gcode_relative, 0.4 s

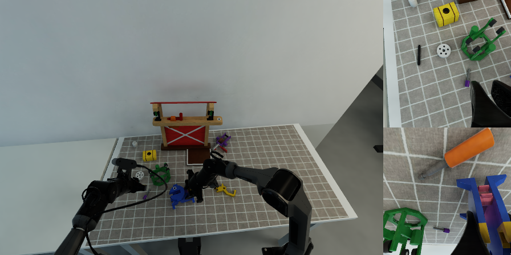R 250 43 63, -14 46 -88, -97 -25 3, 25. L 269 251 165, 51 -14 -85, -25 -97 0, 18. Camera -101 43 889, 67 -4 -75, -6 -100 0

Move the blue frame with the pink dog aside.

T1 G91 G1 X-0.5 Y-0.3 Z-1.2 A0.4 B0.1 C0.2 S0.0
T2 G91 G1 X0.0 Y0.0 Z0.0 A0.0 B0.0 C0.0 S16.8
